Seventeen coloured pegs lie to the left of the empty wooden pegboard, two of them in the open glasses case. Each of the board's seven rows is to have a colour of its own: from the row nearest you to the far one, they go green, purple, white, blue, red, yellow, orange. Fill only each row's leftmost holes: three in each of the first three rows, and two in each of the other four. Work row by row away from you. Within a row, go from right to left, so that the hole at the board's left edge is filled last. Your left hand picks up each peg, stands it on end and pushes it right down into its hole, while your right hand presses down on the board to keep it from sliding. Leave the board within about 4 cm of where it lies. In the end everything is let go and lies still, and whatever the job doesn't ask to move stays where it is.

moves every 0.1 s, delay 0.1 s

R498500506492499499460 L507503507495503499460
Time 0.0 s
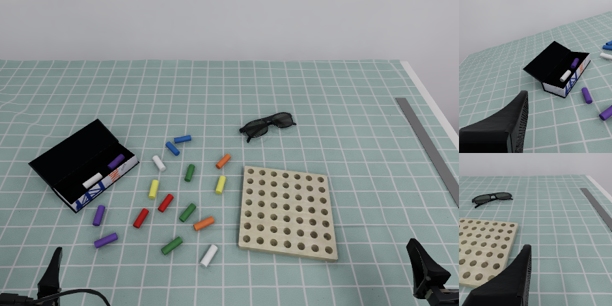C551 R580605293497530595600501503100 L428603288489528595596529502100

R496500511485497498460 L514505514489506497460
R489499520483493496460 L526508520487512495460
R483497527486489494460 L535507522488515494465
R487497522492491495460 L528504516493512494477
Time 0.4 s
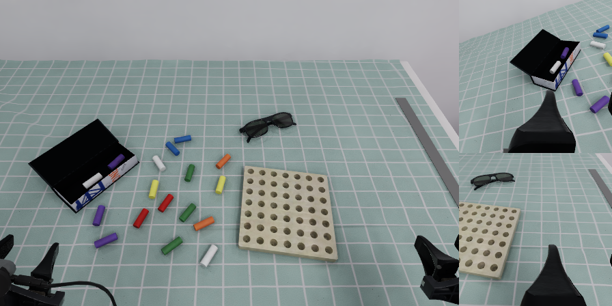C551 R577607297493549587600500509038 L434607293499543590596526488039

R483499523495489493462 L529506515494511494492
R478502525496486492478 L532509516492512493500
R479501523497487492500 L529507515493510494500
R476502524499486493500 L532508516494510493500
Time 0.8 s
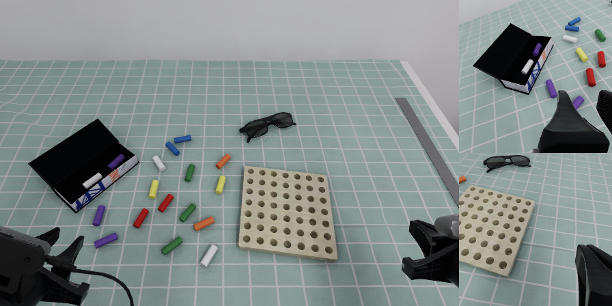C551 R571609303485556581597495522000 L443611297513552584594521473031

R473504525500485493500 L535511516493510493500
R472505525500485493500 L536511516493510493500
R470506526501485495500 L537511517494510494500
R467508527501484496500 L538513518495510495500
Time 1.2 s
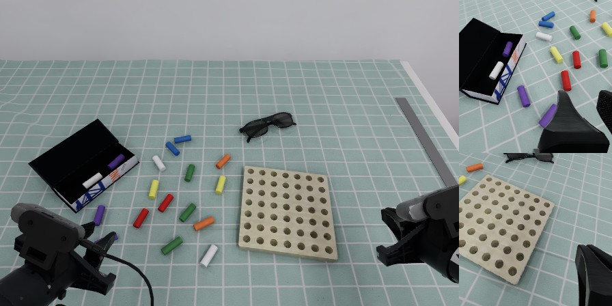C551 R562612309477560576592489536000 L453616301525559577591511461031

R465510527501484498500 L538515518496509495500
R463511526501483500500 L538515518497508495500
R461512525501483502500 L537516518498507496500
R460512524502483503500 L536516518499506496500
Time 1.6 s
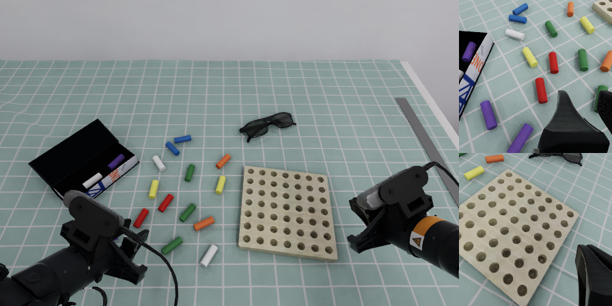C551 R552618317467563570585487552000 L464624306535564569587505451031

R461514522501484505500 L530514516500505496500
R464514520501486506500 L522511513500503496500
R469512516500488507500 L517508510501502497500
R474509514500490506500 L514506508
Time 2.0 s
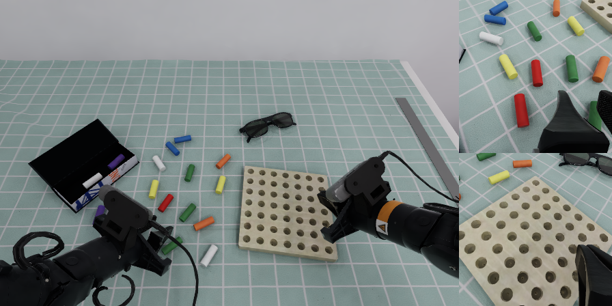C551 R541623323454562564576491564000 L472629310540564566585502447031

R480506510500492505500 L511504507
R486506508500494504500 L507502505
R490506507500495504500 L505500504
R491506507500496504500 L504499503
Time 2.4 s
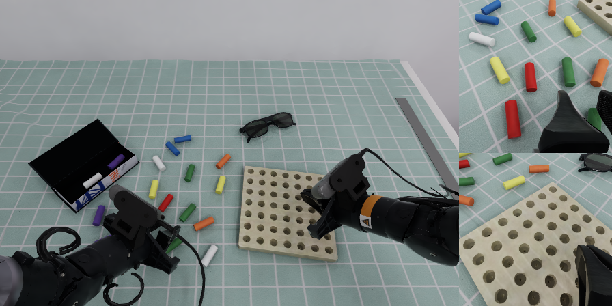C551 R536627325447561559572495570000 L474630311541563566585501447031

R492505506499496504500 L503498503
R492504506499497504500 L503498503
R493504505499497504500 L503498503
R493505505500497504500 L502499502
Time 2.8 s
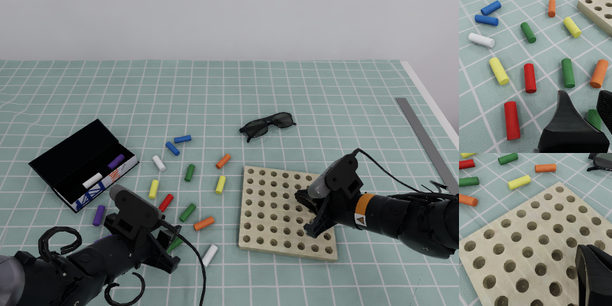C551 R534629326443560556570499572000 L474630311541563566585501447031

R495503505500497503500 L501499501
R496500504
R497498503
R498498502
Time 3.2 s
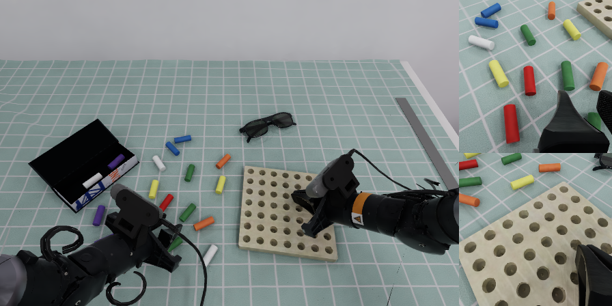C551 R533630326441560554568501573000 L475630312541562567585501447031

R498498502
R499498502
R499499502
hold
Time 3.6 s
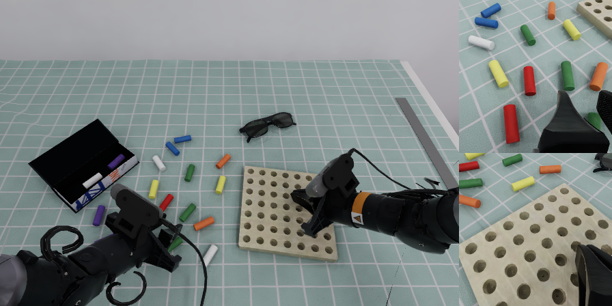C551 R533630326440559554568501574000 L475630312541562567585501447031

hold
hold
hold
R500505501 L506505509499500500500
R499509502 L511511518
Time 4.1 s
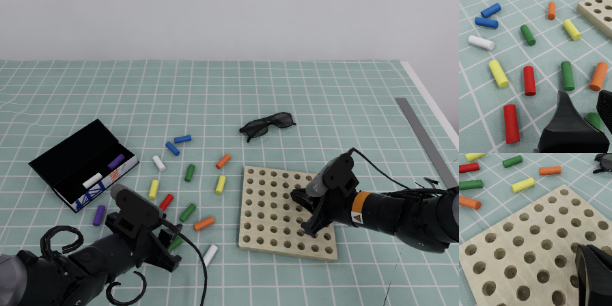C551 R533630327440559554567501574000 L475630312541562566585501447031

R499511503 L514516522498500501500
R499510504 L513518521497500501500
R499509503 L509517514497500501500
R500507501 L506517509497500501500
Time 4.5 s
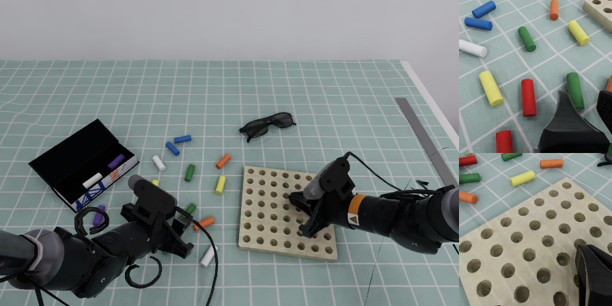C551 R533634327440559553567502574000 L479635319540564565585501447031

R500507500 L502511503
R500507499 L501505501
R501508498
R502509497
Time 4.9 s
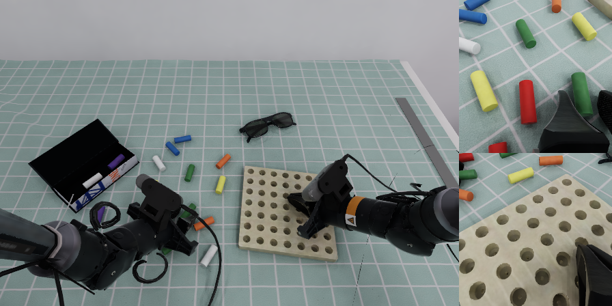C551 R532635328439558554567501574000 L480638320540566564585501447031

R503509496 L500500500500500500469
R504509495 L500500500500500500469
R504509494498501498500 L500500500500500500483
R505509494497501498500 L500500500500500500489
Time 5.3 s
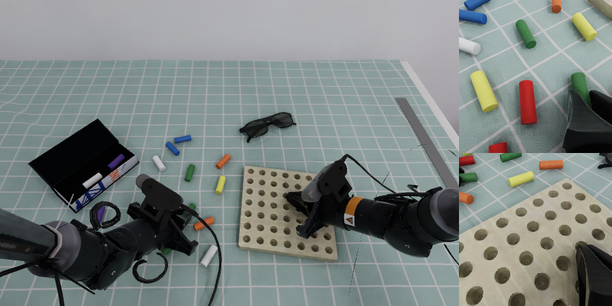C551 R532635328438556555567501574000 L480638320540566564585501447011

R505509494497501498500 L500500500500500500489
R505509494497502498500 L500500500500500500489
R504508494497501498500 L500493498499498498490
R504508494497501497500 L500485497498495495490
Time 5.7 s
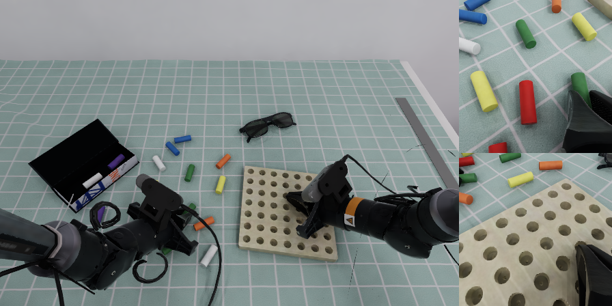C551 R532635328438555556567501574000 L480638320540566564585500447011

R503507495497500497500 L504482495493490491490
R503506496498500498500 L507484493488486488490
R502505496 L511487493484485487490
R502505496 L513488493483484486490
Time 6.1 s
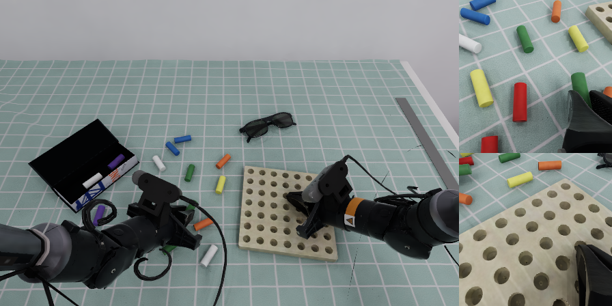C551 R532635328438555556567501574000 L482632319540567563589487457011

R502505497 L515489493483484486490
R502505497 L515490493482484487490
R502505497 L515490493482484487490
R502504497 L516490493482484487490
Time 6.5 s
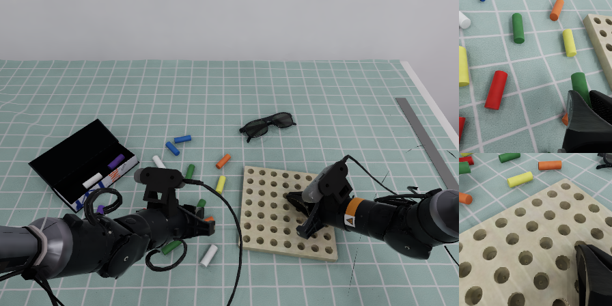C551 R532635328438555556567500574000 L488629318540572557592468477011

R502504497 L516490492482484488490
R502504497 L516490492481485488490
R502504497 L517490492481485489490
R502504497 L517491492480485489490
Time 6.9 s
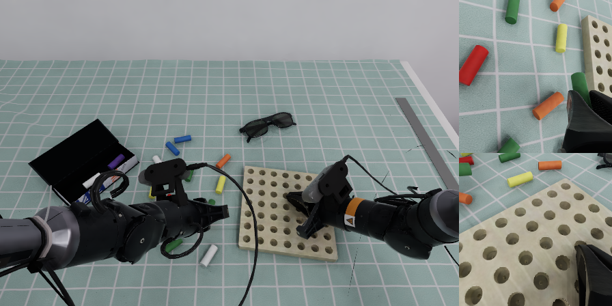C551 R532635328438555556567500574000 L493627316540577550589454499011

R502504497 L517491492480485489490
R502504497 L517492491480485490490
R502504497 L517494490480485491490
R502504497 L516496490479485492490
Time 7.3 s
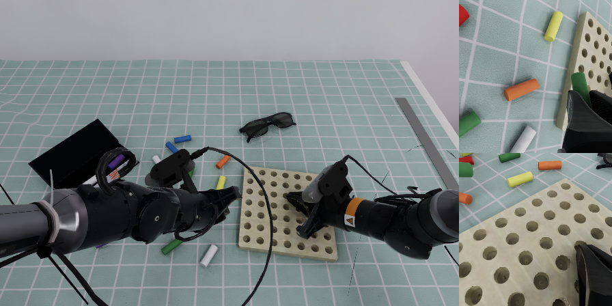C551 R532635328438555556567500574000 L499623315543580541580445524011

R502504497 L515497490478485493490
R502504497 L515497491478486493490
R502504497 L516497490478486493490
R502504497 L516497489478486493490
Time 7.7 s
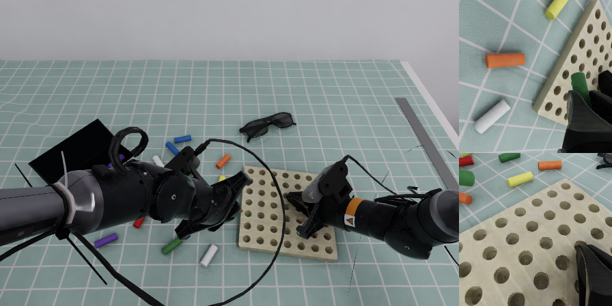C551 R532635328438555556567500574000 L505621314544584531569446548011

R502504497 L516497489477486494490
R502504497 L516497489477486495490
R502504497 L516498489476486496490
R502504497 L515498489476486496490
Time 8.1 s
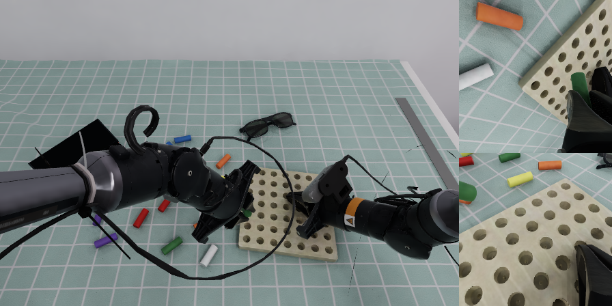C551 R532635328438555556567500574000 L510620312546587519556455569011

R502504497 L515498489476487497490
R502504497 L514498489476487497490
R502504497 L513499490475487498490
R502504497 L512500490475487499490
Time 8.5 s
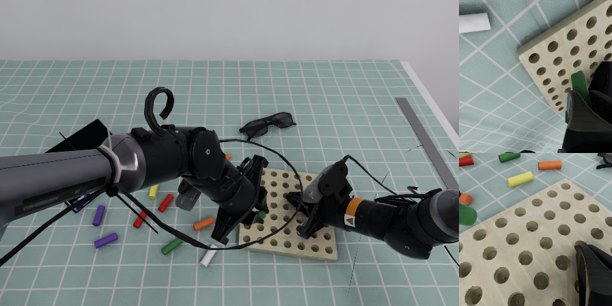C551 R532635328438555556567500574000 L516619310548587505544471585011

R502504497 L510502490475487500490
R502504497 L508504491475487501490
R501504497 L503503493481491501490
R502504497 L500502495489495500490
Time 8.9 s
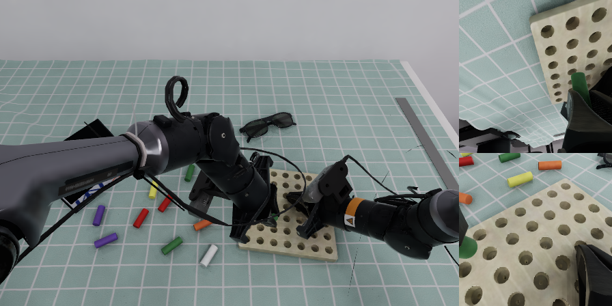C551 R532635328438555556567500574000 L520620309549587491531492595011

R502504497 L498500496494498500490
R502504497 L498500497496499500490
R502504497 L499504496497499500490
R502504497 L501507495497499500490
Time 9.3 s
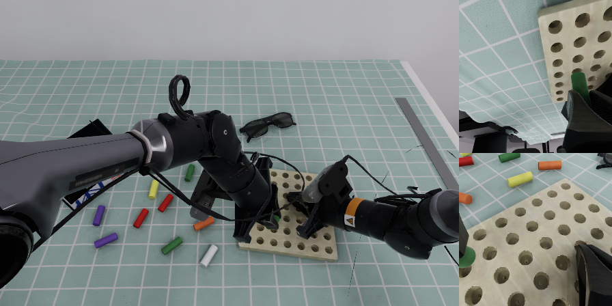C551 R532635328438555556567500574000 L521621308549587490530494595011

R502504497 L501508495
R502504497 L499508495
R502504497 L500508494
R501504497 L501509493
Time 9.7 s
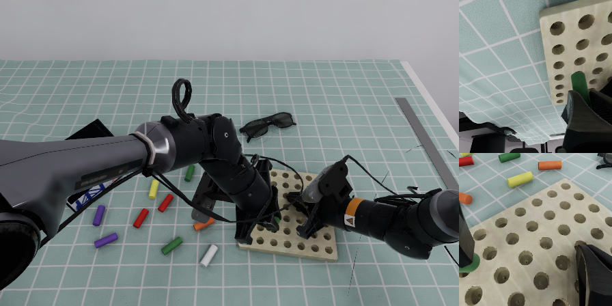C551 R532635328438555556567500574000 L521622308549586490529495596011

R502504497 L502510492
R502504497 L502509492
R502504497 L501506492
R502504497 L500504493
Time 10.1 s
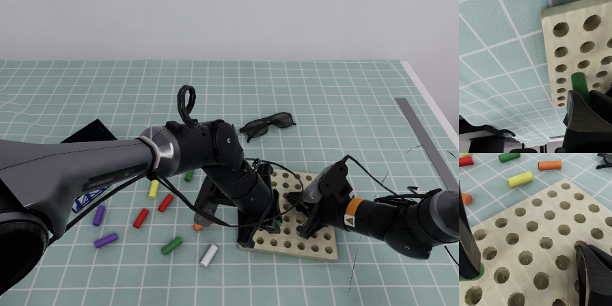C551 R532635328438555556567500574000 L522625308549586490528495596011

R502504497 L499503494
R502504497 L498503494
R502504497 L498502494
R502504497 L498502494
R502504497 L499502495
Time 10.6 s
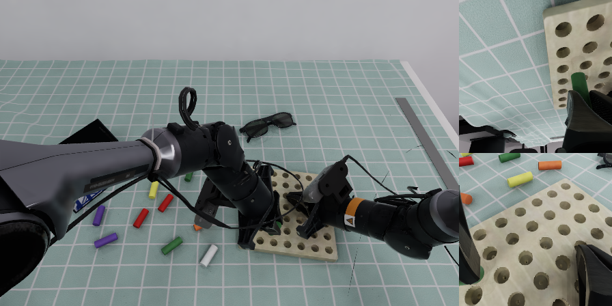C551 R532635328438555556567500574000 L522625307549586489529496596011

R502504497 L499501496
R501504497 L500500498
R502504497
R502504497
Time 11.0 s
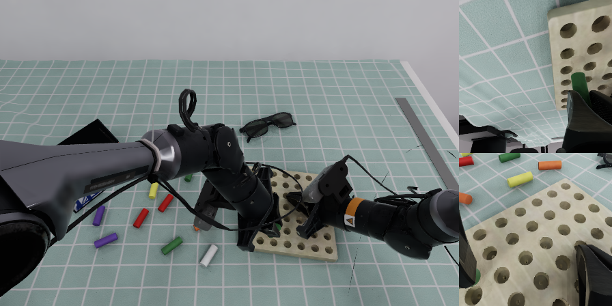C551 R532635328438555556567500574000 L522625306549586488529496596011

R502504497
R501504497 L501501498500501501490
R502504497 L501502497
R502504497 L501504495498502501490
R502504497 L500506495498502502490
R502504497 L499507496498501502490
R502504497 L500506498
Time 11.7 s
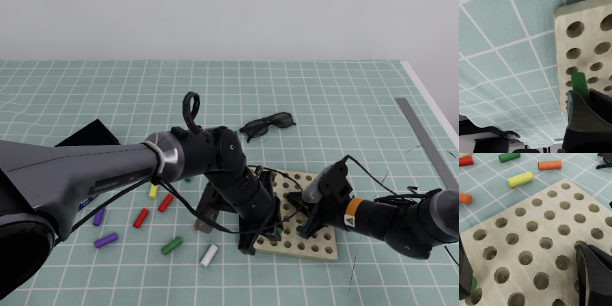C551 R532635328438555556567500574000 L522627305548587486530498595011

R502504497 L500506499
R502504497 L500506500
R502504497 L501506500
R502504497 L501506500500500501490
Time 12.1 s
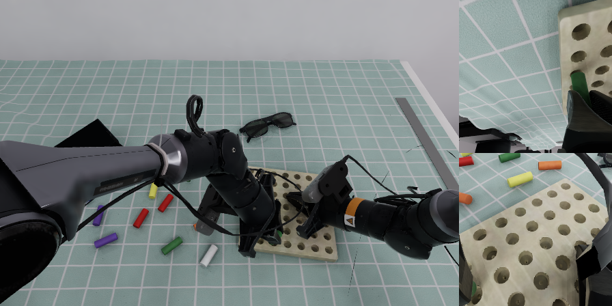C551 R532635328438555556567500574000 L522628304547587485531499595011

R501504497 L501506499
R502504497 L501505499499500501490
R502504497 L501505500
R502504497 L501506500
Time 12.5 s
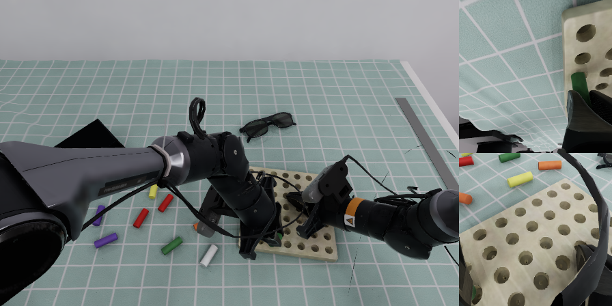C551 R532635328438555556567500574000 L523629304547587485531500595011

R502504497 L501507500
R502504497 L500508499499500502490
R502504497 L499510498498500501490
R502504497 L499512498
R502504497 L498512500497499494490
R502504497 L496513501496498489490
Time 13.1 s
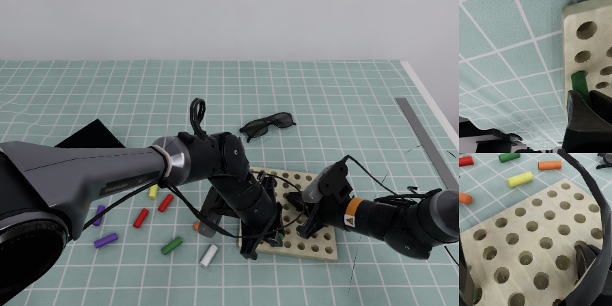C551 R532635328438555556567500574000 L523629304549586484531500595011

R502504497 L495513502494498488490
R502504497 L500500500500500500490
R502504497 L500500500500500500490
R502504497
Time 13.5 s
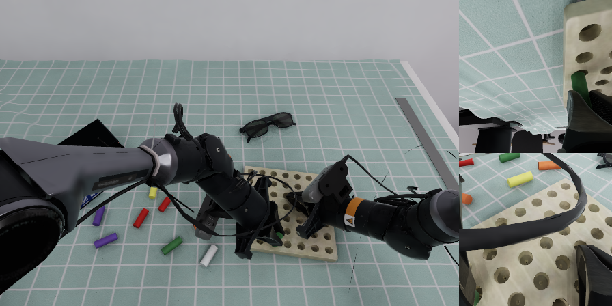C551 R532635328438555556567500574000 L523629304556581482530500595011

R502504497 L499502501
R502504497 L499493501
R502504497 L499485501
R502504497 L493479506504499505490
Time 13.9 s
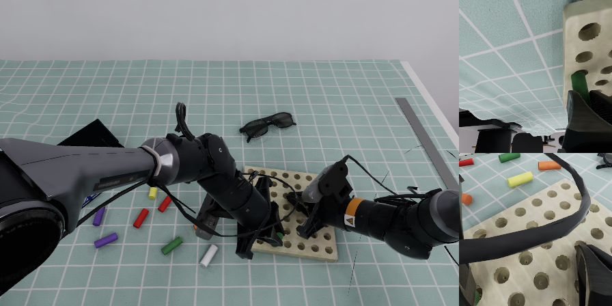C551 R532635328438555556567500574000 L523629304557580482530500595011

R502504497 L487475512507499510490
R502504497 L489480511507499509490
R502504497 L493488507504500505490
R502504497 L498495502
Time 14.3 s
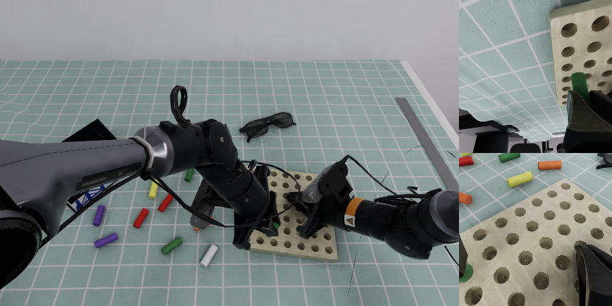C551 R532635328438555556567500574000 L520624307550585487529497596011

R502504497 L501498500
R502504497 L502501500
R501504497 L503503499
R502504497 L502503500
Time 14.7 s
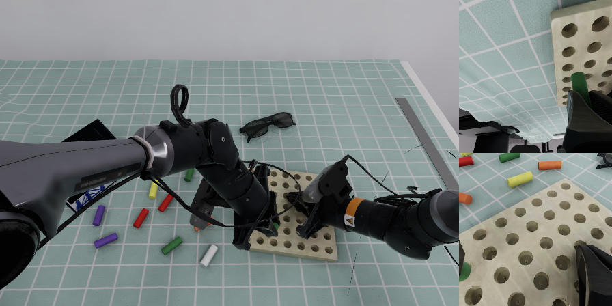C551 R532635328438555556567500574000 L521624306550585487530497595011

R502504497 L502505500
R502504497 L502507500
R502504497 L503507499
R502504497 L503507499
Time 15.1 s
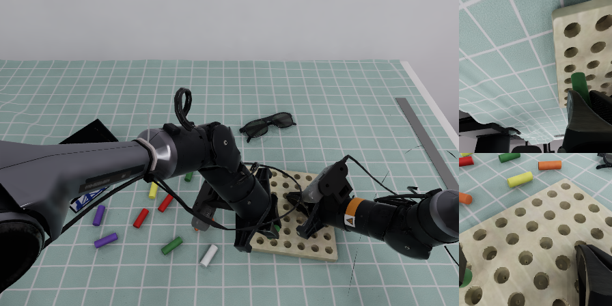C551 R532635328438555556567500574000 L521625305550586487530497595012

R502504497 L502505499
R502504497 L502504500
R502504497 L501503501
R501504497 L501502501
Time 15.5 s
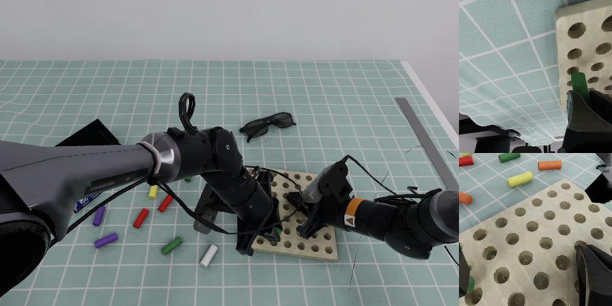C551 R532635328438555556567500574000 L522626305550586487530497595012

R502504497
R502504497
R502504497
R502504497
R502504497
R501504497
R502504497 L500503499
R502504497 L500505498499500501490
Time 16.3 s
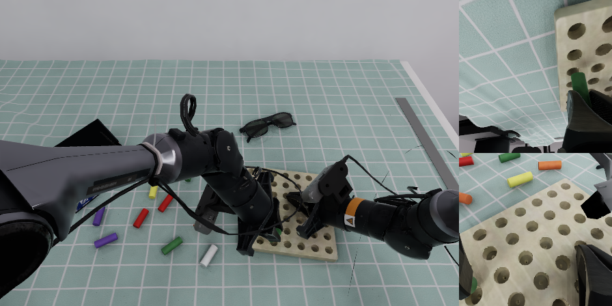C551 R532635328438555556567500574000 L522627305550586487530497595011

R502504497 L500506498
R502504497 L500507498
R502504497 L501505499500500501490
R502504497 L501504500
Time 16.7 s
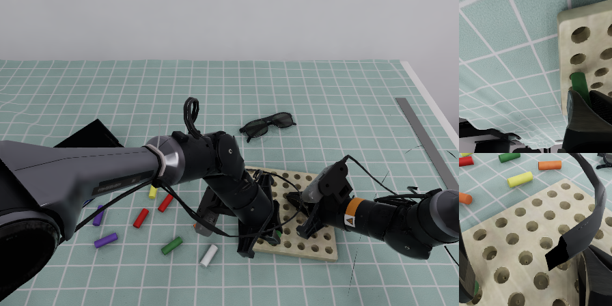C551 R532635328438555556567500574000 L522629305549586486530498595011

R502504497 L501504499
R502504497 L500503499
R502504497 L500504498499501501490
R502504497 L499506497
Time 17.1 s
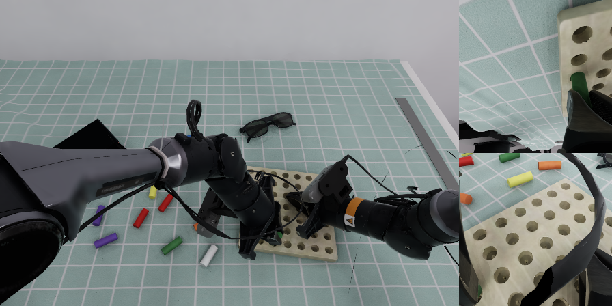C551 R532635328438555556567500574000 L523629305549586487530497595011

R502504497 L499507497498500502490
R502504497 L499508497
R502504497 L498509496
R502504497 L497510497497501501490
R502504497 L496511498496500496490
R502504497 L495511499495500491490
R502504497 L495508501494499489490
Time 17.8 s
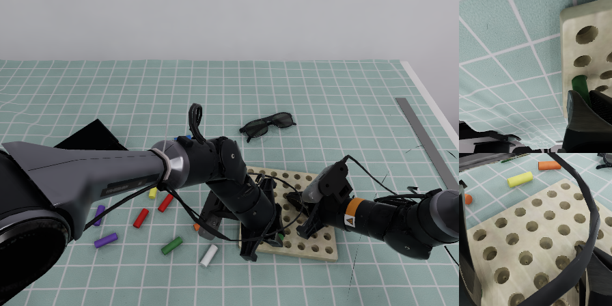C551 R532635328438555556567500574000 L523632304553584485530498595011

R501504497 L497504501493500489490
R501504497 L497503501495500493490
R502504497 L497503500497501497490
R502504497 L497503500
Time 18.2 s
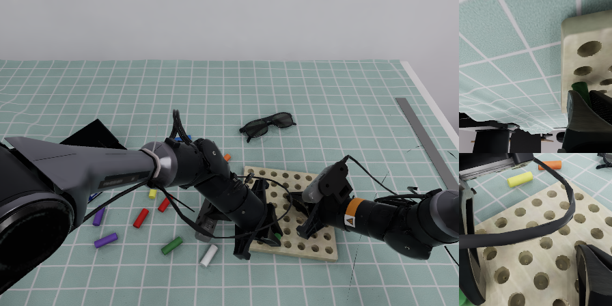C551 R532635328438555556567500574000 L523632305561577482529499596011

R501504497 L497503500
R501504497 L497503500
R502504497 L497503500
R502504497 L497503499
R501504497 L498503499
R501504497 L498502499
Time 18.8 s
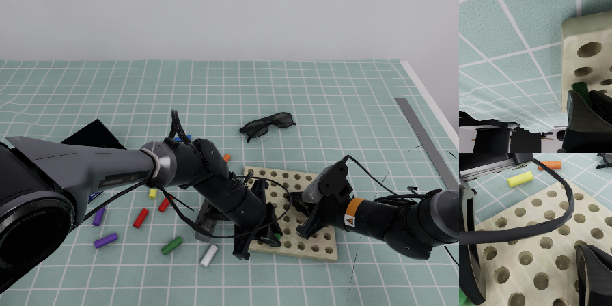C551 R532635328438555556567500574000 L523632305561577482529500596011

R502504497 L498502499499500501514
R502504497 L498502499499500501510
R501504497 L498502499499500500507
R501504497 L500497500
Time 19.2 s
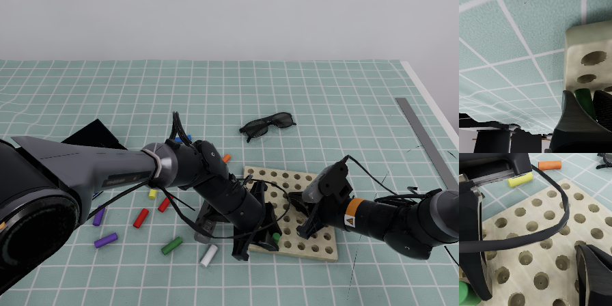C551 R532635328438555556567500574000 L522634305560577480530501596021

R501504497 L500497500
R501504497 L500497500
R502504497 L494487502
R502504497 L488477504501500500500
R502504497 L487477505509504501500
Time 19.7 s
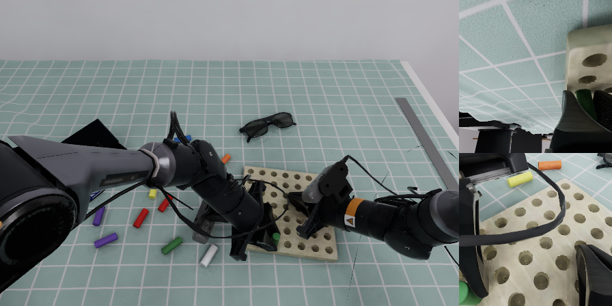C551 R532635328438555556567500574000 L520632305560577480530502595021

R502504497 L489481504516508502500
R502504497 L489488503520511504500
R502504497 L489492502523513504500
R502504497 L489493501524514504509
